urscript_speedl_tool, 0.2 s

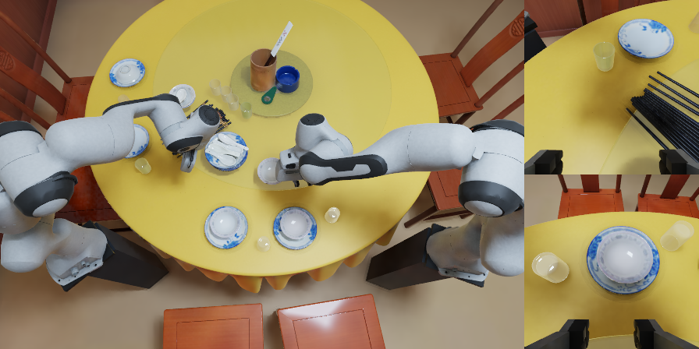R 133 1094 426, -1 94 -34, -99 -5 -10, 33. L -288 1092 554, -44 90 4, 8 0 100, 69. Camera 1264, -1 92 39, 100 1 0

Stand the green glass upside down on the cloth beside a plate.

speedl(in_tool([-0.042, 0.108, -0.018, 0.29, -0.35, -0.29]), a=5) # right
rq_move(160) # right
speedl(in_tool([0.091, 0.023, 0.084, 0.27, 0.29, -0.33]), a=5) # left
rq_move(26) # left
